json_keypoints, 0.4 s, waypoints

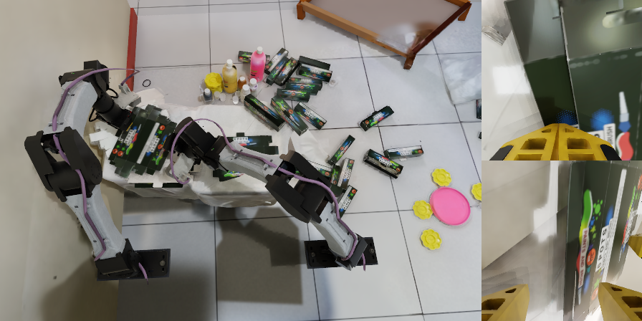R 344 187 34, 26 70 -66, 22 62 75, 50. L 440 358 31, -2 -4 -100, -51 -86 5, 0. Camera 33 -8 846, 31 -2 -95, -5 -100 0
{"right": {"points": [313.5, 103.0, 113.9, 336.6, 165.5, 8.2, 352.2, 209.0, 60.3]}, "left": {"points": [442.7, 362.7, 150.5, 435.3, 348.9, 31.1, 445.5, 366.1, 30.2]}}

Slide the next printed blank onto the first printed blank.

{"right": {"points": [319.0, 120.7, 113.1, 342.5, 183.1, 7.3, 358.5, 226.9, 60.0]}, "left": {"points": [443.2, 362.4, 144.7, 435.1, 348.6, 25.3, 445.3, 365.7, 24.3]}}
